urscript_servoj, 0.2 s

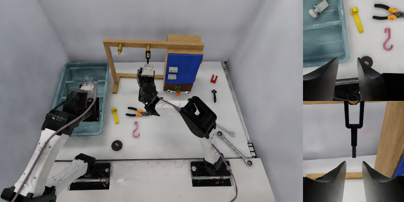R joints 49 119 76 60 52 -12, 463 11 252, 98 -8 18, -8 -100 -2, 29. L joints -20 51 63 -61 -9 -12, 209 255 238, 67 -8 -74, -8 -100 3, 35. Camera -167 10 942, 53 -2 -85, -2 -100 1
servoj([0.8490, 2.0803, 1.3256, 1.0464, 0.9103, -0.2139]) # right
rq_move(175) # right
servoj([-0.3421, 0.8872, 1.1020, -1.0612, -0.1542, -0.2033]) # left
rq_move(157) # left

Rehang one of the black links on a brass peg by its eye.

servoj([0.8394, 2.0913, 1.3462, 1.0333, 0.8973, -0.2103]) # right
rq_move(155) # left
